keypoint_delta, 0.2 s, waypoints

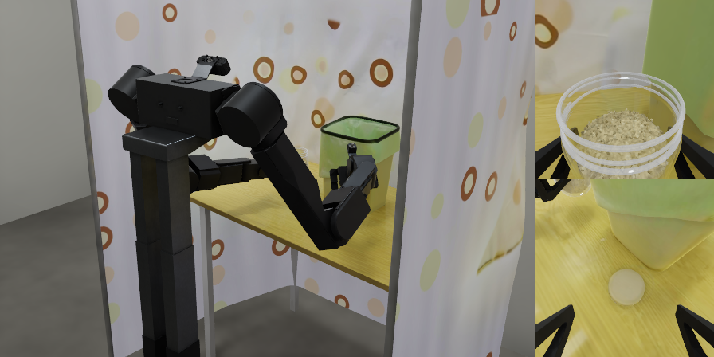R 264 689 1819, -8 67 74, 99 0 11, 99. L 104 707 2104, 82 6 57, 57 1 -82, 85. Base. Camera 838, 0 34 94, 100 0 0

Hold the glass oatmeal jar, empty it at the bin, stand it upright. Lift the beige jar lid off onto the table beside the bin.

R500500500495500500504500501 L498526498476505534523506466 B500500500
